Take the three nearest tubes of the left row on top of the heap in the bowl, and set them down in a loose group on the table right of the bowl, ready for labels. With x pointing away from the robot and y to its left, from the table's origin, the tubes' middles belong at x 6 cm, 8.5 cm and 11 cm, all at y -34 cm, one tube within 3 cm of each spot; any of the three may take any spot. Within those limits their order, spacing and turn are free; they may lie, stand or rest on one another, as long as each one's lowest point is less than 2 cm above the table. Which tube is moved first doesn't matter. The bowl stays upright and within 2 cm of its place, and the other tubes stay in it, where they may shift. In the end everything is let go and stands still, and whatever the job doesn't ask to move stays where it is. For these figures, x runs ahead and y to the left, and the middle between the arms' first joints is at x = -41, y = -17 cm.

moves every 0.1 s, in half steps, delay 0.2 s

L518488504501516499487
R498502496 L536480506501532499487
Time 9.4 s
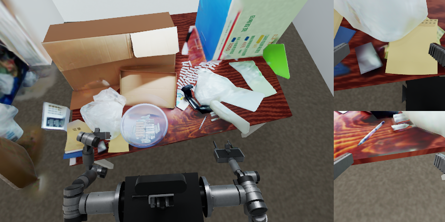C564 R592786337496562578600501504092e613764213 L390783345499595530600499508092e386768288

R498502496 L541474509503536497481
L541474509503536497486
L541474509501536499480
L543476507500536497485
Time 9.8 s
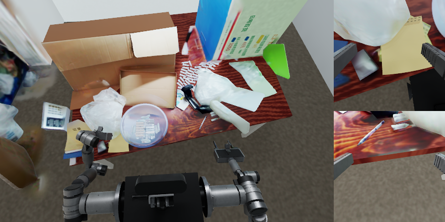C564 R592786337496562578600501504092e613764213 L397779347506595531599498485072e386765291

L543476507501538496480e486478523
L541474509503538497486e481476523
L540474508503536497480
L541474509503536497485
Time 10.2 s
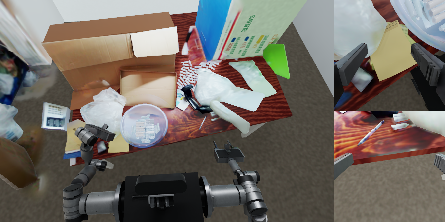C564 R592786337496562578600501504092e613764213 L407773349517594529590497457048e386761297

L541474509501536499480
L541474509501536499485
L541474509503536497492e482468524
L541474509501536496500e479466525
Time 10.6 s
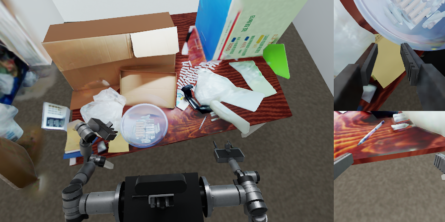C564 R592786337496562578600501504092e613764213 L415767351526593525575497434024e385756302

L540474508500538497500
L541472509501538499500
L524484507501520499500
L506496503
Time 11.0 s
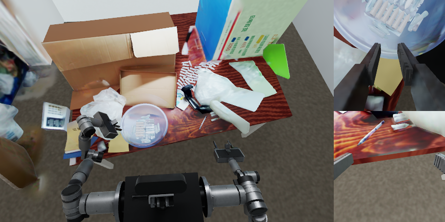C564 R592786337496562578600501504092e613764213 L425762352534592518552498415020e383750307

hold
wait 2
L503506500499500499500e503504497
L516522501499508499500e511512494
L531542505499518499500e520522488
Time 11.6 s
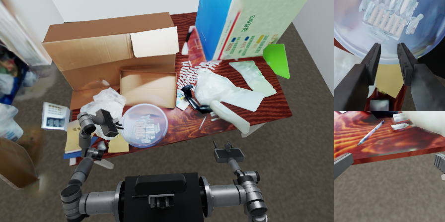C564 R592786337496562578600501504092e613764213 L427760353535592517547498412019e384748309

L545562507499524499500e529528484
L552578506499528501500e536534479
L558590500499532501500e540538475
L559594496500534500500e540538472
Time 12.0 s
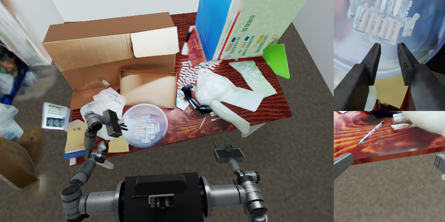C564 R592786337496562578600501504092e613764213 L434770354538592511533497406019e389752306

L558596492501534501500e540536469
L553590487503534503500e539532471
L545578485501530501500e533526474
L535560486501522501500e525520480
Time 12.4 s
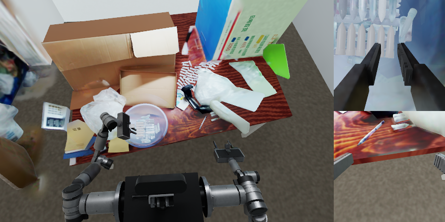C564 R592786337496562578600501504092e613764213 L447789354538592502508499400019e397759301

L520536491501512501500e515512487
L507514496e506506494
hold
hold
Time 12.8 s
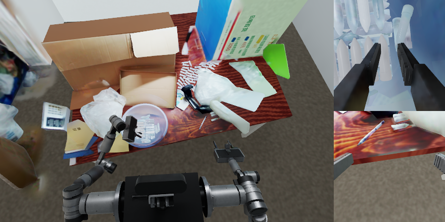C564 R592786337496562578600501504092e613764213 L453800351537593498494500400019e402763298

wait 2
L494510503
L489520506
L490518502
L494516500
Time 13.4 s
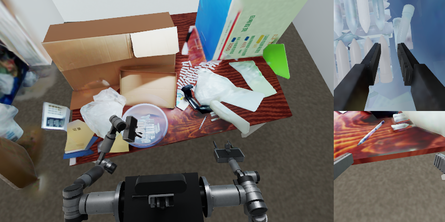C564 R592786337496562578600501504092e613764213 L453801352537593498494500400019e402763297

L499518501
L501520499
L501520496
L498516496
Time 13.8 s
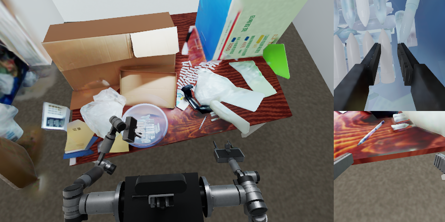C564 R592786337496562578600501504092e613764213 L452804353538593499494501400019e400764296

L499508499
L500502500501500499480
L500502500500500497480
L499502499499500499487
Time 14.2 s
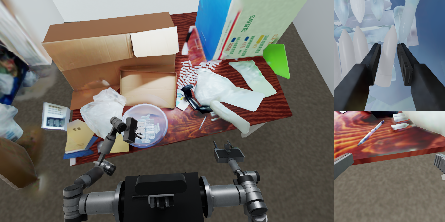C564 R592786337496562578600501504092e613764213 L452807352538593498494500400016e400765295

L499500501500500500487
L499500501501500501487
L503484500
L508468500
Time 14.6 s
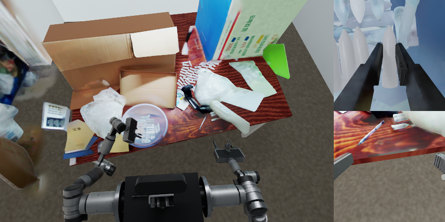C564 R592786337496562578600501504092e613764213 L452807352538592498494501400013e400765295

L543454516508494497490
L576446531520488494490
L587444533524488492490
L584444533524488492490
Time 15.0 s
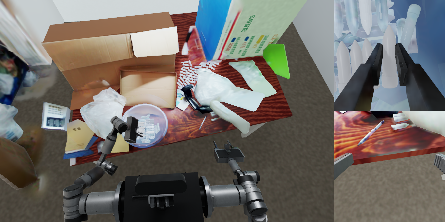C564 R592786337496562578600501504092e613764213 L457801354538592503497505400013e404765296

L584442533524488492490
L584442533524488492490
L584444533524488492490
L586444532522488491490
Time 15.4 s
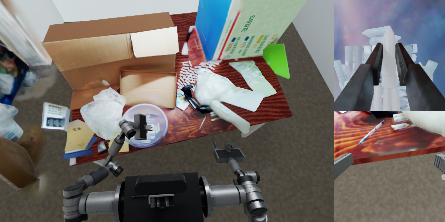C564 R592786337496562578600501504092e613764213 L475789361542588523507522403013e414764296

L586442535522488491490
L586442535524488492490
L549466519514492497490
L513490504
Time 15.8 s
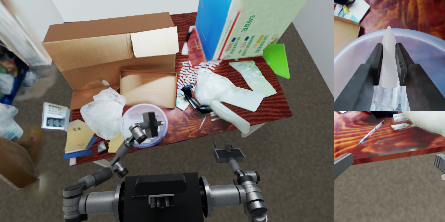C564 R592786337496562578600501504092e613764213 L493776368544579542518538409013e424762296

hold
hold
hold
L533478512
